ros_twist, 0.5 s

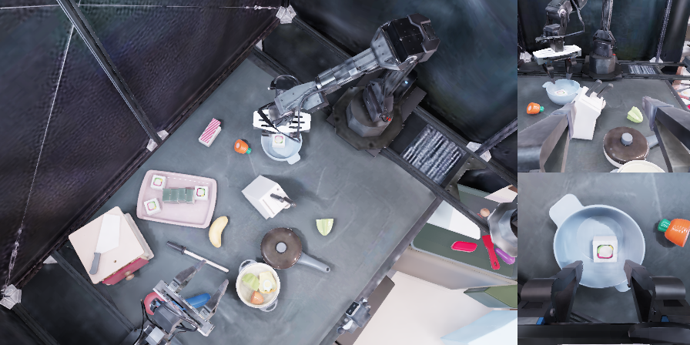R 150 -234 86, 5 -6 -100, 80 60 0, 46. L 7 173 281, 2 -100 -1, -100 -2 9, 59. Camera -121 151 1301, 19 -21 -96, -75 -66 -1

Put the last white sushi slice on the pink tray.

right_twist: {linear: {x: -0.002, y: -0.002, z: -0.011}, angular: {x: 0.00, y: 0.00, z: 0.00}}
right_gripper: {position: 0.046}
left_twist: {linear: {x: 0.000, y: 0.000, z: 0.000}, angular: {x: 0.00, y: 0.00, z: 0.00}}
left_gripper: {position: 0.059}
